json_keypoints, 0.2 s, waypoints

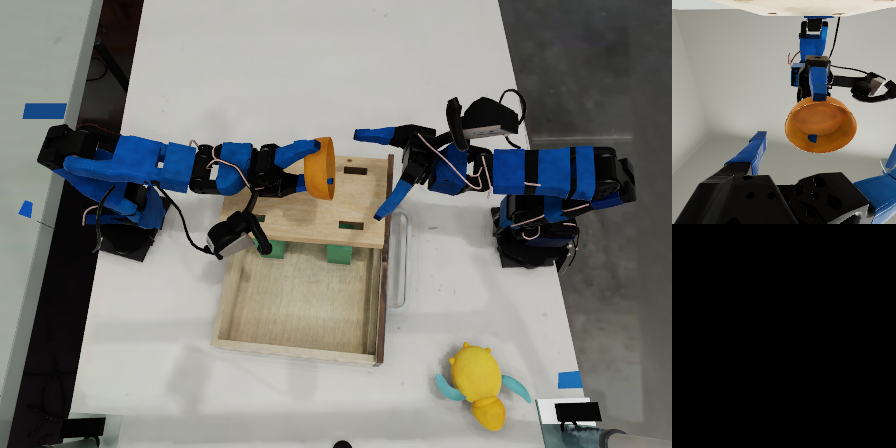R 27 -47 209, 13 98 11, -99 14 -1, 96. L -2 -1 199, 0 -100 0, 0 0 -100, 68. Camera -252 -31 635, 39 2 -92, 4 -100 -1
{"right": {"points": [11.2, -164.6, 195.3, 84.7, -54.4, 209.6, -30.2, -38.6, 208.2]}, "left": {"points": [-1.1, 118.6, 198.7, -1.8, -1.4, 154.7, -1.5, -1.4, 242.7]}}

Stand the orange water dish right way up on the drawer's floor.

{"right": {"points": [10.7, -153.8, 197.7, 84.9, -43.5, 210.9, -31.2, -27.6, 209.5]}, "left": {"points": [-0.1, 118.7, 198.6, -0.3, -1.4, 164.7, -0.1, -1.3, 232.8]}}
